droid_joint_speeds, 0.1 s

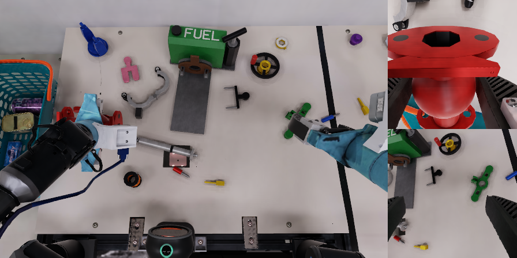R joints -9 51 -49 20 55 0, 255 -250 221, 63 19 -75, -10 -94 -33, 93. L joints -28 83 -47 26 46 50, 295 226 80, 38 16 -91, -93 8 -37, 72. Camera 106 -15 709, 28 1 -96, 0 -100 -1

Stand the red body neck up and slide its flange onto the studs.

[0.11, 0.02, -0.23, -0.42, 0.06, 0.05, 0.00, 0.00, 0.06, 0.00, 0.14, -0.48, -0.29, 0.67]
